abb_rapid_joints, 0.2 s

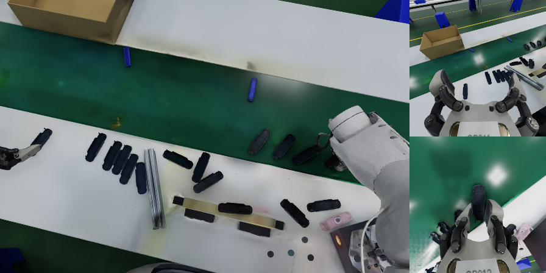R joints 22 -78 -80 -70 116 37 13, 540 -306 24, 18 -18 -97, -75 -67 -1, 27. L joints 108 -73 -145 -119 18 -50 -66, 357 440 249, 89 -37 -26, -39 -92 -1, 126. Camera 135 -21 975, 37 9 -92, 23 -97 0
T_ROB_R: MoveAbsJ [22.4,-77.8,-79.9,-70.2,116.3,37.4,12.9], vmax, fine, tool0;
T_ROB_R: g_MoveTo 27.2;
T_ROB_L: MoveAbsJ [108.4,-72.6,-145.4,-118.8,17.6,-50.0,-65.9], vmax, fine, tool0;
T_ROB_L: g_MoveTo 126.2;

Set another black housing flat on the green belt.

T_ROB_R: MoveAbsJ [21.1,-78.9,-81.0,-69.6,117.4,36.7,12.1], vmax, fine, tool0;
T_ROB_R: g_MoveTo 39.5;
